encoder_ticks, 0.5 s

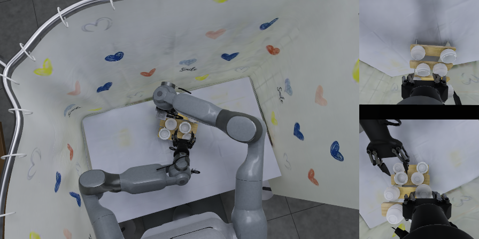R joints 42 71 -96 72 16 13 -65, 561 -76 192, 2 -1 -100, 47 89 0, 61. L joints -2 -75 74 -105 83 -5 70, 452 -133 157, 66 -29 -69, 40 92 -1, 71. Camera 245 -47 1587, 19 -5 -98, -27 -96 0
2521,2862,952,2871,2225,2198,1309,61,2029,1198,2894,858,2988,1996,2840,71

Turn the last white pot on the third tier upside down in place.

2484,2872,944,2824,2206,2221,1331,50,2043,1180,2900,930,3001,1999,2789,71
